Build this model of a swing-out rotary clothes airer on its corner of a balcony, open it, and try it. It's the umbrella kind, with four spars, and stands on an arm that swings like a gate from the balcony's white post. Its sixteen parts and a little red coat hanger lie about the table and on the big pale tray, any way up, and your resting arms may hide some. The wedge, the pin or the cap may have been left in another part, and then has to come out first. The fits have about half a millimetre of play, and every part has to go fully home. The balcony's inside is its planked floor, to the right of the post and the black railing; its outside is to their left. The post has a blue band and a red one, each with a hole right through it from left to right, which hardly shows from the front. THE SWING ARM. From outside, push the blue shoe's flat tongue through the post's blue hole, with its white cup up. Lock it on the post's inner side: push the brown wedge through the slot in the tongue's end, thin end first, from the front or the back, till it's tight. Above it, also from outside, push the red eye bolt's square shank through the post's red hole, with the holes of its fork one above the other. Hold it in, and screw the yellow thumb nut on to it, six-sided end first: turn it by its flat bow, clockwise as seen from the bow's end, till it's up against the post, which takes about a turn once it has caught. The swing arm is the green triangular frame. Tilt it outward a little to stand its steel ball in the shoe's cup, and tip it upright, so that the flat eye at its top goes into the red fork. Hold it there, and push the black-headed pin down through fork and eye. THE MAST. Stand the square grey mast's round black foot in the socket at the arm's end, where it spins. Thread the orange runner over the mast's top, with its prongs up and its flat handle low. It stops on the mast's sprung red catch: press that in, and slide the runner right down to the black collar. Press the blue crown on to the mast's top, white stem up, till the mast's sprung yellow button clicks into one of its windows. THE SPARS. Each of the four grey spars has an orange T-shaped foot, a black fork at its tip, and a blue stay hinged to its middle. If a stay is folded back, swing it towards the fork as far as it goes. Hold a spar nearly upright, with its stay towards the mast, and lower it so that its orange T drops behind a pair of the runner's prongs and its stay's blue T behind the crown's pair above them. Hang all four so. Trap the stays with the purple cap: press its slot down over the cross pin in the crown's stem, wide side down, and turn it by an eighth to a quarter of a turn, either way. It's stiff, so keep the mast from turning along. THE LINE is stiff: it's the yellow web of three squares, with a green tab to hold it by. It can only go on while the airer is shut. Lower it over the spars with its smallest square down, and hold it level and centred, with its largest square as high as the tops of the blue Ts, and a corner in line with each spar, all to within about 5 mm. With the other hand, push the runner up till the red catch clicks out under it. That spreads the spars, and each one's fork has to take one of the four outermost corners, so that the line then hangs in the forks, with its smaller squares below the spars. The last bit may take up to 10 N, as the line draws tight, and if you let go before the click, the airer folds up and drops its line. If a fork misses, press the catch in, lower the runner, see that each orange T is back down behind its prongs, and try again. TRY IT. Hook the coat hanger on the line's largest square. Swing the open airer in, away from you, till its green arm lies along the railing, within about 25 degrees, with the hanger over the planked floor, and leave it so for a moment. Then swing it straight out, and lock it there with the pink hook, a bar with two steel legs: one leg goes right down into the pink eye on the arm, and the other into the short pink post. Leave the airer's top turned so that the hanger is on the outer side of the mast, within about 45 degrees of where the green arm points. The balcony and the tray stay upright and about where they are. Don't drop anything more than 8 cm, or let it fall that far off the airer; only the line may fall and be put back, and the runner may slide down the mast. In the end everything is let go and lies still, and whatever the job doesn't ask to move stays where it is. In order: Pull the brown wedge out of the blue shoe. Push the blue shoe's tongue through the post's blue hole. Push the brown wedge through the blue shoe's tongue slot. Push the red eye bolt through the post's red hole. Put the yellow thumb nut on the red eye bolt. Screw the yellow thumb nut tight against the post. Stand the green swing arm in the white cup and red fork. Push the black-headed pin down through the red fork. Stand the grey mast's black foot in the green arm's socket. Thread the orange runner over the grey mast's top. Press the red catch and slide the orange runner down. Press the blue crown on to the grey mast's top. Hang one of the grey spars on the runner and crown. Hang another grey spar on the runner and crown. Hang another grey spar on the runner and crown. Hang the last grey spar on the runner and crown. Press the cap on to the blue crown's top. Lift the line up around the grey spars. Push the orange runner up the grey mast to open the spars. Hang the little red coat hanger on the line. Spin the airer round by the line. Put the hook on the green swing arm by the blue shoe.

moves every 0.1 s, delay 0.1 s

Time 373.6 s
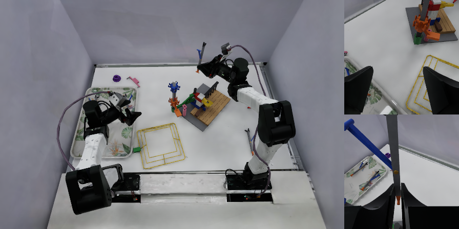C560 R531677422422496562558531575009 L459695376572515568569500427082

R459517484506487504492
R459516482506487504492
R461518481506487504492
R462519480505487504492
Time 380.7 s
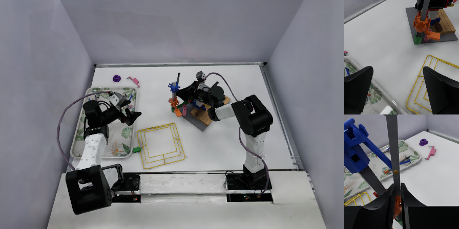C560 R505700400408486536532526591009 L459695376572515568569500427082

R500508502
R499504501
R500502501
R500502501
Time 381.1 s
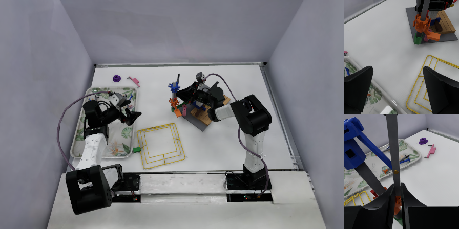C560 R506702400408486537532526591009 L459695376572515568569500427082

R500502502
R500501502
R500501502
R500501502
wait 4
R500501501500501500514 L497497512494497499500
R500501501500501500511 L493494524488494498500
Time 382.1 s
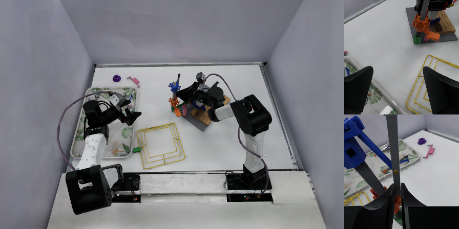C560 R506702401408486537533526591009 L459695376572515568569500427082

R508489497501500500509 L489496533481491497493
R516476491 L487505534475489496493
R516475490502498501500 L493513519478492496495
R521462486503498501500 L496518515477492495495
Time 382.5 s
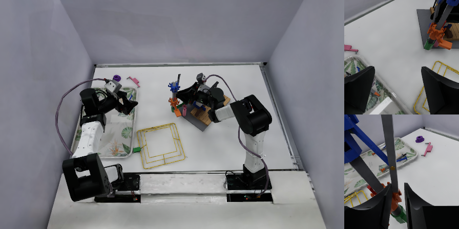C560 R508703401409488540535526590019 L454690387566522572575492434076

R524455483504497502500 L496519514476492495500
R521462482503496501500 L497515515479493496500
R526472479502500497512 L496515516478492497495
R531485476501504493512 L497518514477492497500
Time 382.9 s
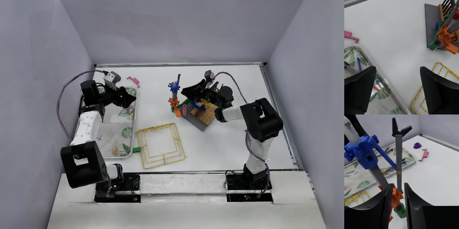C560 R515693399410484541537522590020 L451693393561532572579480443071

R529495475499504492509 L498516512479493497500
R533496477500507490514 L497519513478492497500
R535498479501510489513 L497522511477492498500
R532505480499509489510 L498519510479493498500
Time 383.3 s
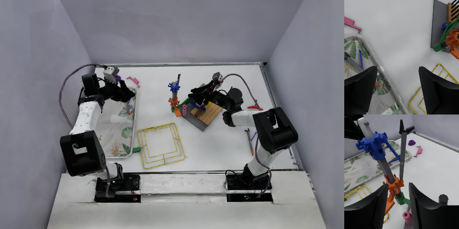C560 R524691393412490547545518588039 L449696399556543571583470453068

R535505480500511488514 L498520510478492499492
R536506482500512487514 L498522508477492499492
R533510482498511488510 L499520506479493499494
R533508482498511489514 L498524506477492500495
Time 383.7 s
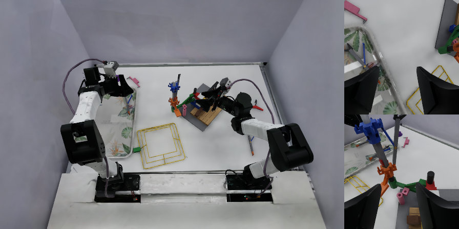C560 R535692387418498557557510582056 L446699404550555567586463465061

R533509482498511489513 L497528505474491501495
R534514481497511489523 L496529507472490502492
R534513480497511489514 L496532505470489503495
R529514483496509490510 L495535499469489503492
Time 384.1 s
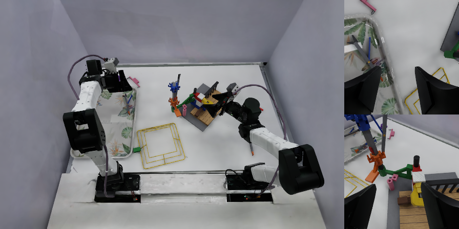C560 R545692383426505567567502574077 L443705409544567560589460480054

R526517484495508490500 L495535496469489504495
R521519487494506492500 L495535492469489505492
R517520488493505493500 L496535490469489506495
R511516490494502496500 L497535486468490507492
